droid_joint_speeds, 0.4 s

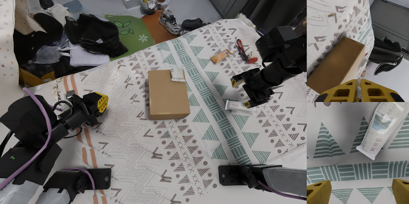R joints 5 98 79 -73 2 77, 298 -289 109, -3 -3 -100, -95 -30 4, 67. L joints -3 51 24 -4 32 -93, 276 207 151, 69 -56 -45, 55 1 84, 3. Camera 138 48 551, 29 -1 -96, -2 -100 1

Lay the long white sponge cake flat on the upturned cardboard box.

[-0.38, -0.11, -0.26, 0.12, -0.01, 0.20, 0.28, 0.00, 0.00, 0.00, 0.00, 0.00, 0.00, 0.96]
